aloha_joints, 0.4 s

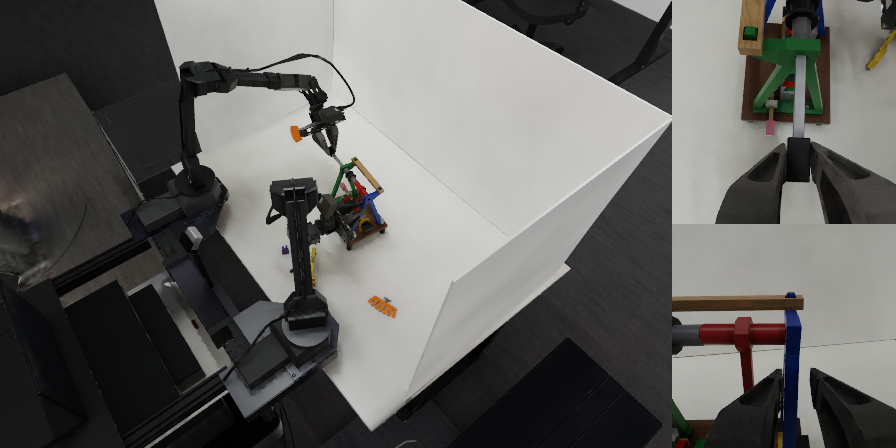R joints 60 26 51 -112 87 168, 330 -100 183, 99 -13 0, -13 -99 -1, 18. L joints -9 12 11 -40 70 103, 382 114 217, -6 -59 -80, -99 11 0, 15. Camera -222 -696 1231, 36 46 -81, 79 -61 0
[-0.154, 0.213, 0.193, -0.697, 1.218, 1.793, 0.23, 1.039, 0.462, 0.897, -1.951, 1.513, 2.940, 0.27]

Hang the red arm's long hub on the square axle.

[-0.164, 0.209, 0.180, -0.660, 1.220, 1.757, 0.00, 1.044, 0.472, 0.862, -1.950, 1.503, 2.917, 0.26]
